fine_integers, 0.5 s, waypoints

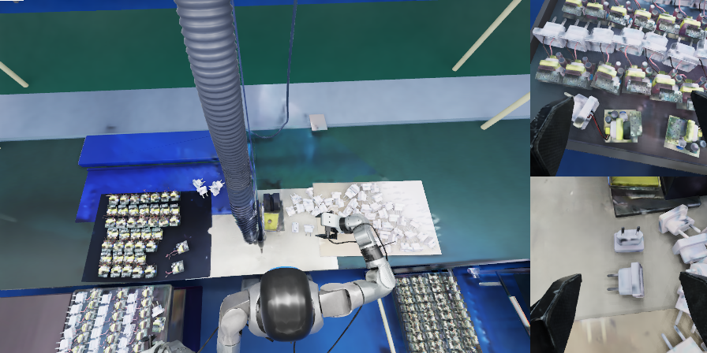R 250 -171 107, 11 70 -70, 99 -17 -1, 69. L -156 494 32, -13 78 -62, 98 17 1, 81. Camera 67 52 1064, 39 -3 -92, -6 -100 0
25004,-17136,10741,-19243,-16148,-7918,6903,-15611,49380,3185,-15046,-17998,-7409,8101

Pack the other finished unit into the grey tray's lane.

24990,-17129,10729,-19237,-16151,-7896,6970,-15753,49398,3289,-15020,-18007,-7384,8166
